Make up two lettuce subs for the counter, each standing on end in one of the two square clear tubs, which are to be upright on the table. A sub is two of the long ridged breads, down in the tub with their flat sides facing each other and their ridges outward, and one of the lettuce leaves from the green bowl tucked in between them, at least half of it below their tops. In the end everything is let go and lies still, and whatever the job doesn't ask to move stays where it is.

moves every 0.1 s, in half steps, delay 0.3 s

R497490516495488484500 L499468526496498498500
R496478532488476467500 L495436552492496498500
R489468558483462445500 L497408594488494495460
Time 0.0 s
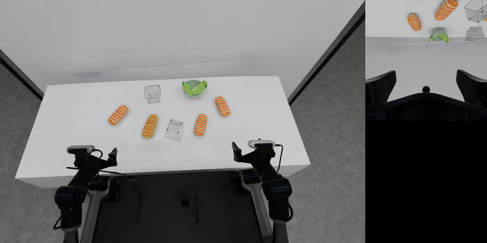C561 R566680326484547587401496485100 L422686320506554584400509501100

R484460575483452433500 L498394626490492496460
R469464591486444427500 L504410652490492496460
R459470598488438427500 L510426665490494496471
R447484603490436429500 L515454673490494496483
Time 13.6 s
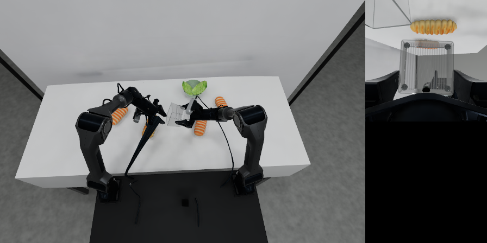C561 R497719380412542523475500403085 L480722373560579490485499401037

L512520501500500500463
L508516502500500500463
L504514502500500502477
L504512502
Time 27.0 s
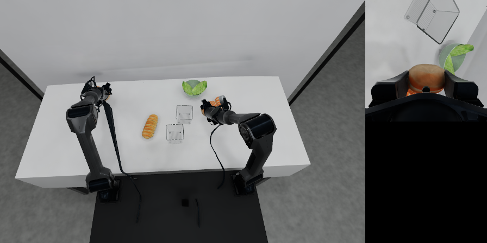C561 R533725395479577560458437566052 L394739427486585550464543417050

R451444514467508554500 L675472485477484445500
R441454509461504550500 L673468477477490449500
R438468505456500548500 L672464471474492451500
R436482499450498544500 L670458460474496453500
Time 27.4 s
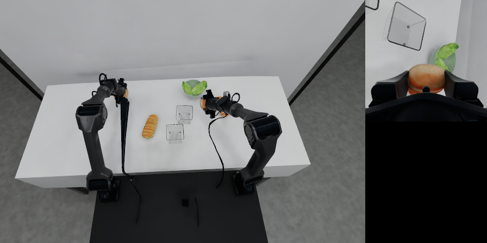C561 R528715400460574554488438577052 L423736427509591541490542410050

R434488495448494539500 L668454454472500455500
R441494487450492532500 L665450446472504457500
R449496483455492524500 L663444440470506458500
R461498482461492518500 L658440432470510458500
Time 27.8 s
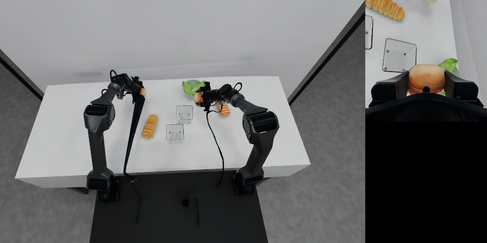C561 R517711402441573535504460591052 L454730421535589529503530404050

R469500484467492514500 L654436424468512460500
R481500485478494509500 L642436421470514464500
R491500488488496503500 L630436418470514466500
R495498490494496502500 L602446431475514475500
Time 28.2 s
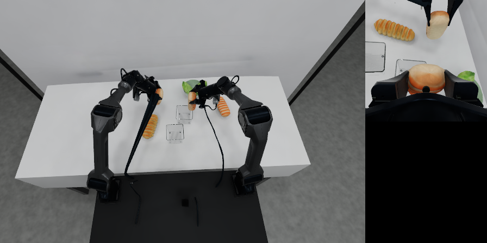C561 R511711402434572520504477597052 L477722414553583517504517402050

R496496492 L577454440479512479500
R496496492 L542470462487508489500
R497498490 L517482479490504494500
R498498492 L502488490494502498500
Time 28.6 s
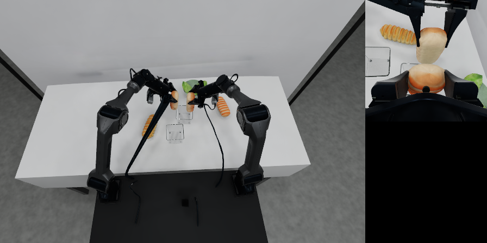C561 R511711401433572517504481598052 L496713403566575503499505400050

R498500496 L498492492
L498494494
L498494494
L498494494
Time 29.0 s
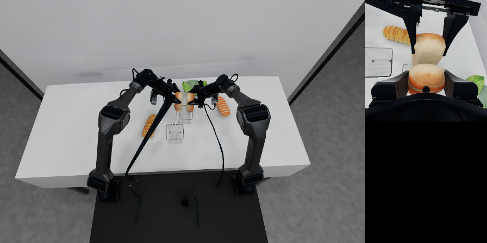C561 R510711400432572515502482598052 L499712402568574500498502400050

L496496496
L496498500
hold
hold
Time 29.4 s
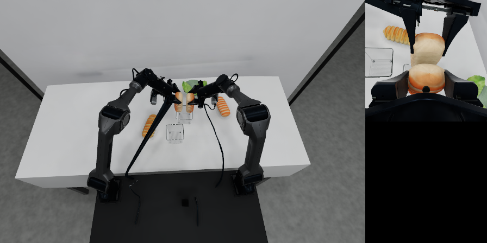C561 R510711400432572515502482598052 L499712401568574499497501400050

hold
hold
hold
R494514502496512500500 L512506499496486500500
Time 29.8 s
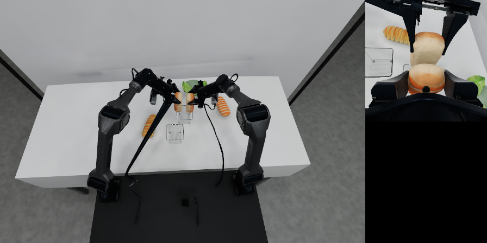C561 R510711400432572515503482598052 L498712401568574498498500400050

R486530503494522500500 L522514499492472500500
R486546503494522498500 L524534499490472500500
R486556499496514500500 L524546501494478500500
R490564498498508500500 L514558501498488500500
R494568498 L506568500500494500500
R496566498502502504500 L502576500500498498500
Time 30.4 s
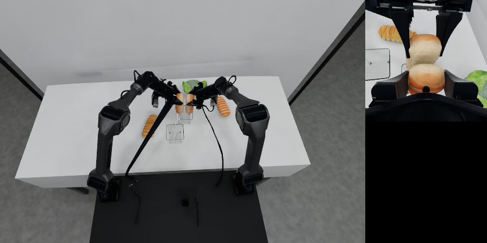C561 R509717401434573519512485598052 L501716400568573504510495401050

R500564498 L500578500
R504556498502500508500 L496572500500500494500
R506548498501500510500 L494564500500500490500
R508538498501502510500 L492554500500500490500
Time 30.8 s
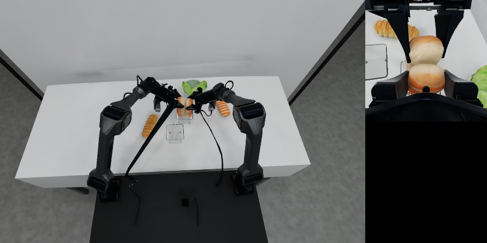C561 R509727400433572519512485598052 L502725400569572504512494401050

R506532496501502510500 L492546500500500492500
R502520494500500506500 L494534498
R500512494 L496526496
R500506492498500502529 L498520496500500502530
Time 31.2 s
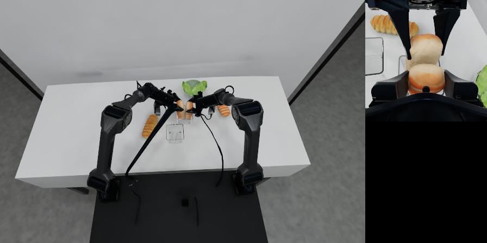C561 R510733401430569520513485598052 L501731401573568505512494401050

R500504492498500502529 L498518496500500504530
R500504492498500502519 L498518496498500504519
R500504492 L498518496
R500504494 L498514494
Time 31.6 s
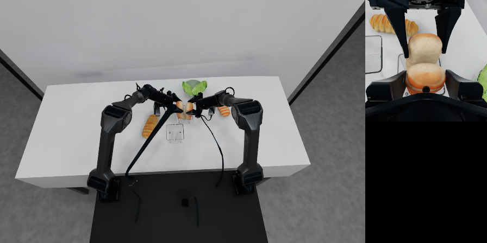C561 R510734401429568520514485598077 L501732401574567506512495401076

R500502496 L498510496
L498506496
L500504498
hold
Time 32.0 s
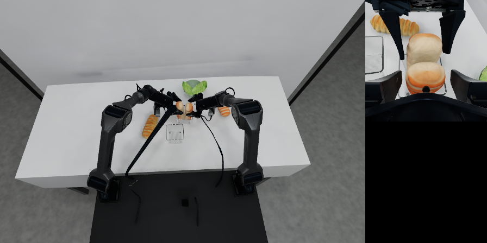C561 R510734400429568520514485598080 L500734401573568505513494401079

hold
hold
hold
hold
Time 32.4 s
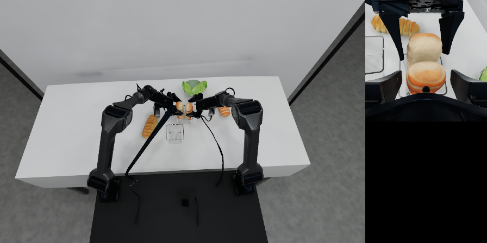C561 R510734400429568520514486598080 L500734401573568505512494401079

R524478493 L474476499
R551456487 L448452497
R585466484507494482500 L428452494517504511500
R609486485516488465500 L418456498535510522500
R627526490525478441509 L420482498554518535515
R640552499532474425508 L428504498568526545515
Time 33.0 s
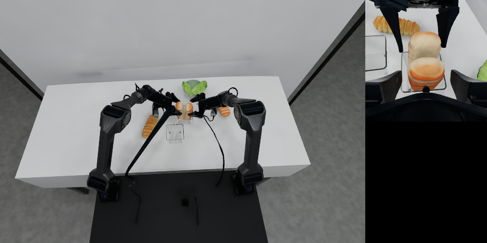C561 R516730399429568520514485598080 L495731400572569505512495401079

R650556511540468418505 L428514496572532552508
R651548522542462416500 L430516495571536556500
R647530531544456418500 L430514491569540560500
R642518537544452420500 L428514488567542559500
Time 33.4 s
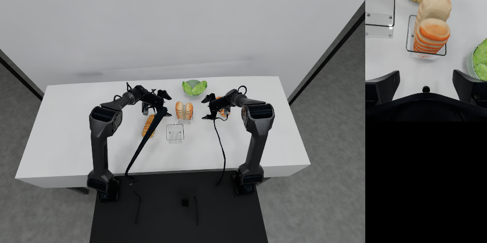C561 R539738397456587522489470595087 L481731398554581522493531405093

R630506541544446424500 L431518483561548561500
R620498544544442426500 L431520479557550563500
R600492547544436430500 L433522473553554565500
R584488548541432434500 L436522467551558565500
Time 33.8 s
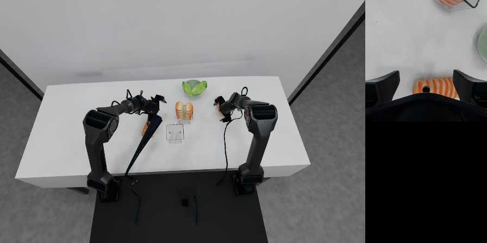C561 R559743399483593531456464582088 L471735394537585538463551422093

R560486547539426440500 L442522461545562564500
R542490542537422444500 L448524455543564562500
R514500533533416450500 L452524450539566562500
R495506526530412455500 L457522444535566560500
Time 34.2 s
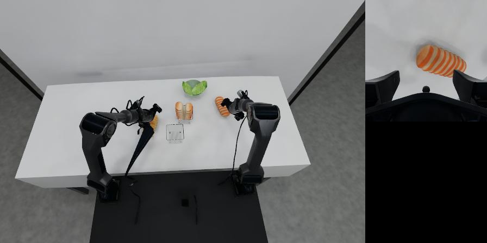C561 R575743405502588548416475549088 L459741386520584551420544458093

R471510513526412467500 L467516442531568556500
R456512504523416475500 L473512443529566552500
R450510496519428485500 L482506451524556541500
R450508494516438491500 L488500461520546531500
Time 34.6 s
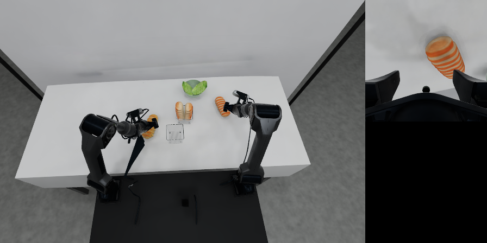C561 R576745407498581558401492509088 L452747376513581557403522492093

R464500498512460497500 L495496480515528519500
R474496503508476498500 L498494494510514508500
R484494505506488500500 L502494502506506502500
R488492505506494502500 L500496502
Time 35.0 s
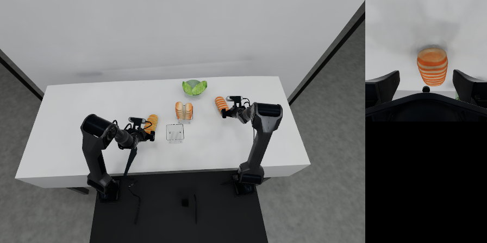C561 R570748405484578560403500475088 L450748369514578561402501521093

R488492507506494502500
R488492507506494502500
R490494505504496502500
R492496504
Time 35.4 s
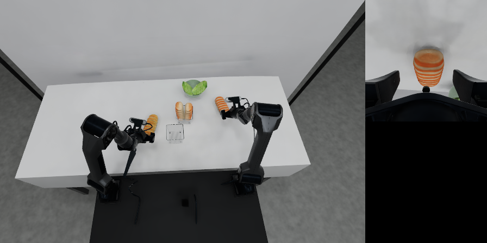C561 R570748405483578561404500473088 L450747369515577562403501523093

R494498502
R496498502
hold
hold
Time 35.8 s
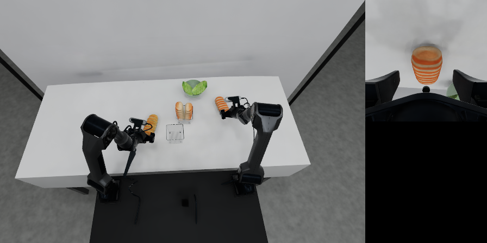C561 R569747406482577561404500472088 L450747369515576563403500523093

R495526514 L503528514
R493554528 L509554526
R492560534 L510560531
R494548534 L512550535
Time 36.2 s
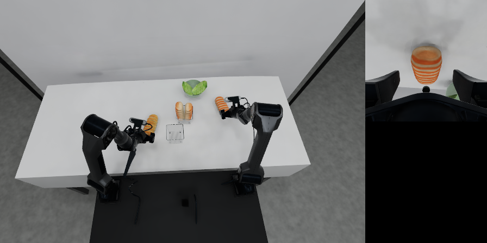C561 R569748405481577561404500471088 L450748369515577562403500524093

R497530530 L511532529
R497518526 L509524524
R497508518506502500460 L507512518502496498460
R499500514504502500460 L507504514502496498460
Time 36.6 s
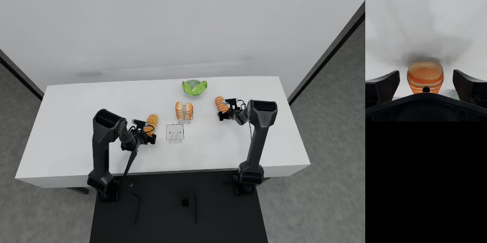C561 R568759409481578560404499470088 L451758372515577562403499525093

R499496512504502500472 L505500512502496498471
R500494510502502500491 L503500510502498498490
R500494508 L503500510502498498491
R500496508 L503500510502498498491
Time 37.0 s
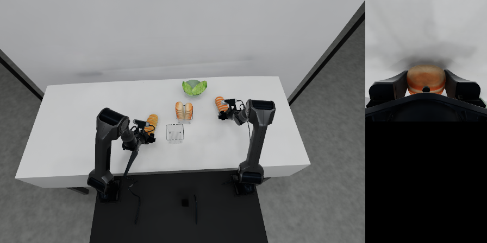C561 R567760410481577561404499471051 L451759373515577562403499524061

R502496508 L504500508500498498491
R502496506502500500507 L502500504
hold
hold
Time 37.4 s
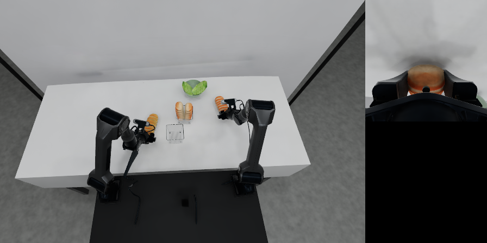C561 R567760411481577561404499471050 L452759374515576563403499524061

hold
R504466500498506502500 L498470500498496498490
R506432500496512502500 L498440500496492496490
R520424493489542511500 L496436508489474483490
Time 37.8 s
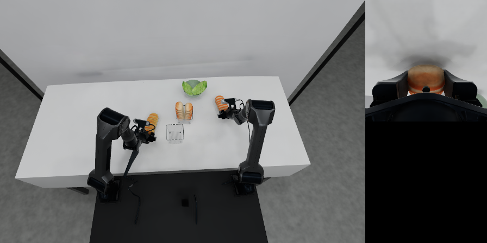C561 R567759411481577561404499471050 L452759374515577563403500523061

R533436484483566517500 L493446512481456473490
R538454462475584527500 L499454518476444461490
R541464446472592535500 L507448524476438453490
R530464429472592541500 L519432527479438447490
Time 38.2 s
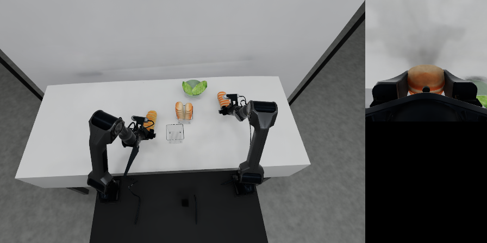C561 R570748412491578562400494493050 L452751376513579559401510508061

R520462421472590545500 L527418529481440443490
R500460414471586551500 L537402526483444437490
R487462409471584555500 L543390524483448435490
R461462408471578561500 L549380516481454433490
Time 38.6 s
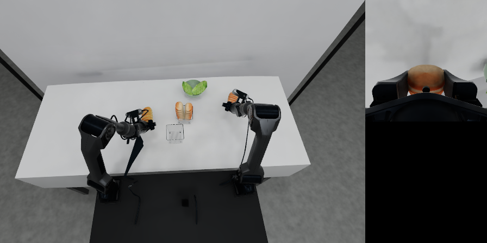C561 R575740404503585552413476543050 L454740381516582555412537471060

R441462407471574567500 L554372509479458431490
R408460413468564573500 L558370497476462429490
R382458420466558576500 L559372487472466428490
R353456431462546578500 L561388475463472430490
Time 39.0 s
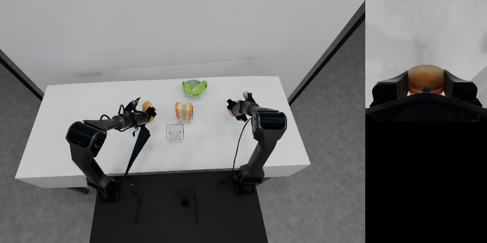C561 R571733393497591542445463575050 L462724384529580553438558447060

R337452438460536576500 L562402467455476434490
R326452447460522572500 L560430457447480439490
R324446457463512566500 L558452453441484445490
R324444459463502560500 L553482451434486453490
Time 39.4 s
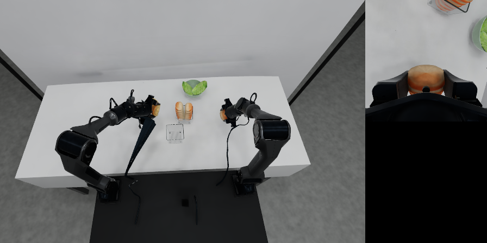C561 R551726383470590530485464592050 L471706381550574546474563427060

R324448455459496558500 L551502450428490456490
R334454450459492550500 L542520454430492464490
R346456446460490546500 L538524456433494471490
R376464450466490536500 L530520463447496477490
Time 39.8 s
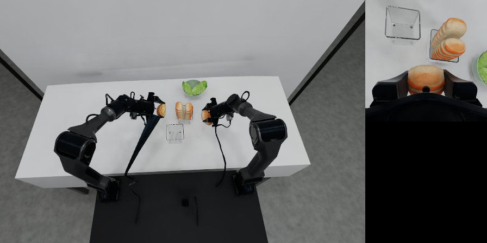C561 R519717377439578514498481598050 L481702374567570524500533406060

R402470455473490529500 L521514471457496482490
R443480469481494517500 L513506483475498489490
R471488481488496509500 L508498490486500493490
R489494487490498505500 L504494494494502496490
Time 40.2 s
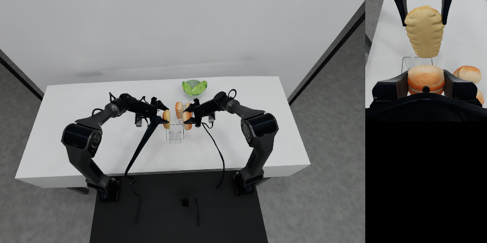C561 R501712371426568501496494600050 L485706369574567508505507400060

R495496490492498504500 L502494496
R497498490492500504500 L502494496
R497496490494500504500 L502496496
R496498492494500502500 L502496496
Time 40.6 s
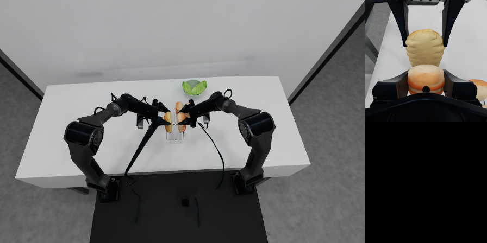C561 R498711370424566498495497600050 L486707368575566505506501400060

R498500494 L500498496
R500500496
hold
hold
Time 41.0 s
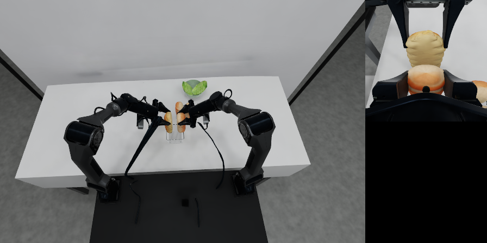C561 R497710369424565497495499600050 L486706368576565504505500400060

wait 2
R488520499500498502500 L510518500494494500490
R478538497498496502500 L520536503490488500490
R480556499 L516556505490490500490
R486566501 L512572501494494502490
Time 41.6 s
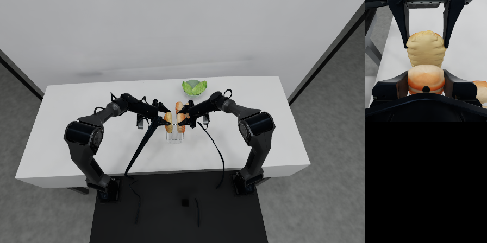C561 R497711369424564496495501600050 L486706368576564504506500400060

R496572506504500502500 L504578498
R502576504 L498580498500498500490
R508570502504500506500 L494572496502500494490
R510562502501502510500 L488564497502500490490
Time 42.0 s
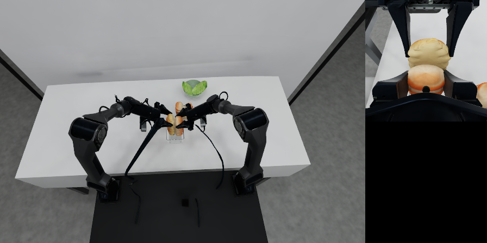C561 R494720368423563493493502600050 L488715369577564505510495401060

R512548503501502510500 L488550497502500490490
R512536501501502510500 L490538496500500492490
R508520498502500506500 L494522492
R508510498 L496512492
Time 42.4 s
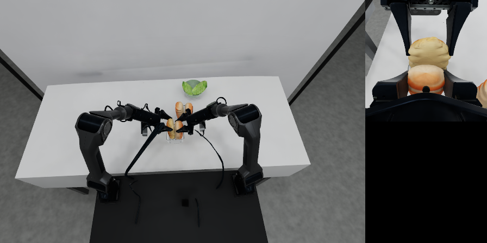C561 R495731368421560493493501600050 L487726369579561505510496401060

R506506498500500502531 L499506490498502498527
R506504496498502502531 L499506490498502500527
R506504496498502502519 L501506488498502500518
R506504496 L499508488
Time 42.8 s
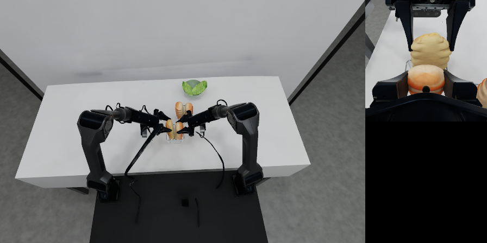C561 R495733369419558493492500600061 L486728370581559506511496401068

R504502498 L499506490
R504502498 L500504494
L500502496
hold
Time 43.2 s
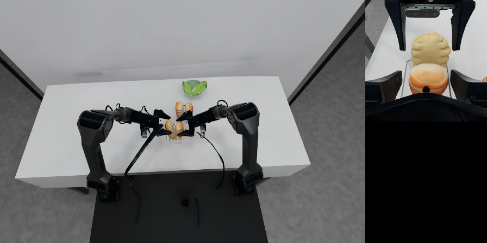C561 R496733368418558494493501600079 L486728369581559506510495401085

hold
hold
hold
R528482503 L476484499
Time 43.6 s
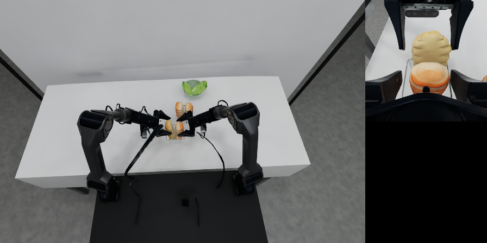C561 R496733368418557494493501600079 L486728368581559505510495401085

R556462505502500498500 L452466498
R587480516507498482500 L436462507507508510500
R603508523512494467500 L431466519515512521500
R616550542521494445460 L444488543530522540460
R623576564531494431460 L457502568542528550460
R630576593544496426460 L463514594551528559460
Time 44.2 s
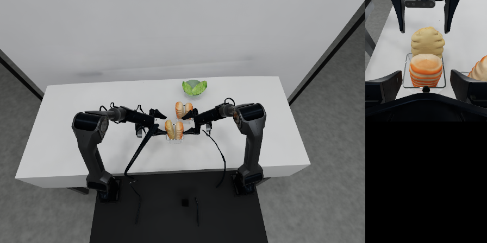C561 R507731370421562494493500600079 L478725368579562504507497400085

R633568609550496428480 L465522608555526561476
R634552625554496431492 L468530621555526561489
R632538633555494433500 L470532629557526561500
R625516646563490437500 L479532639559526559500
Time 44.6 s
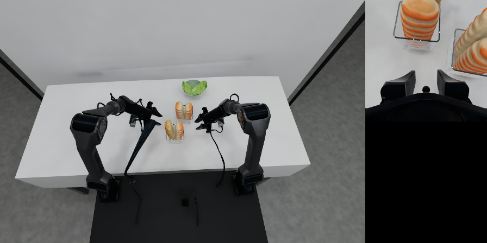C561 R527743380449586505486486598028 L472726379560580508487520403032

R618498656567488441500 L489528646563526555500
R604478667575482446500 L507524649566530549500
R589462673581476448500 L523518649568534545500
R559448673584468456500 L545508642568540541500
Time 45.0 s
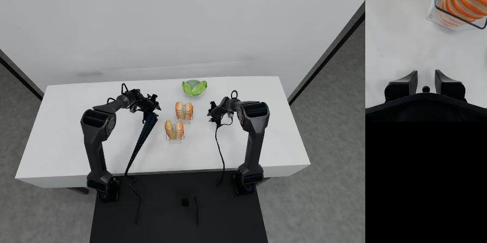C561 R546750398479594528472467590027 L468734397534591523461536415030

R534436670588458460500 L563500637570542538500
R492430652585448474500 L588486627571548530500
R459428634583438482500 L606476615571550524500
R429438599574434494500 L617464594565552515500
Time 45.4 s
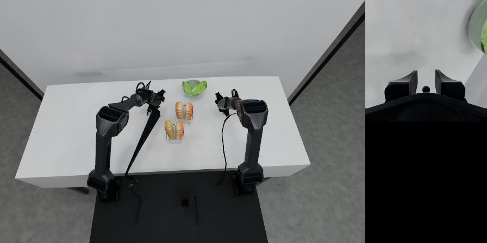C561 R559747423494579561449446566027 L473741417519587545434545440030

R410446570566430499500 L620454574560550511500
R412456538552438507500 L605450553550542506500
R419460518540446508500 L592450539540534502500
R445464511526464507500 L561456525528522497500
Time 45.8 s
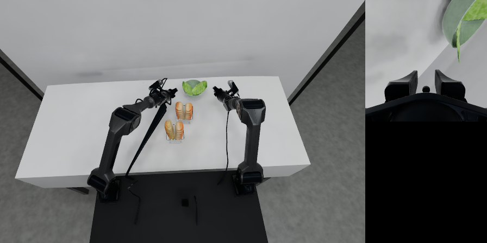C561 R551743439472551581429432518027 L490742432525571566415548480030

R465466510518480507500 L537462518518514495500
R481468511514490505500 L521466513512506493500
R487468511512494505500 L517468513510504493500
R487470511512494505500 L517470513508504492500
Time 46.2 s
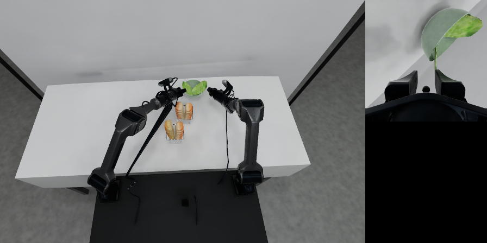C561 R544742440457544579429430500027 L497741435530565570412547494030

R487470511512494505500 L517470511508504492500
R490474509510496504500 L514474509508504496500
R494484504506496502500 L508482506
R496492502 L506488504
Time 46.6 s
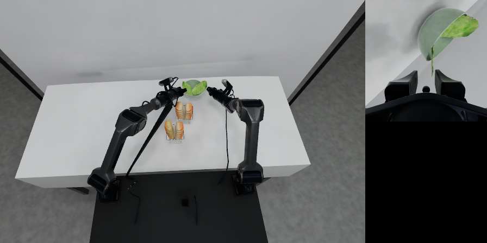C561 R543740441456540580430429497027 L498739436532563571413549496030

L504492502
L502496500
hold
hold
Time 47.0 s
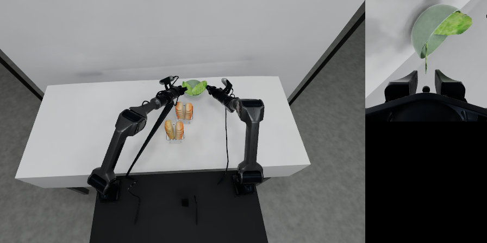C561 R542738441454538580431428494027 L499737437533561572413550497030

R489508519 L507510514
R480516537 L515520529
R474522541 L516530537
R472530535496502500500 L510544533498500502500
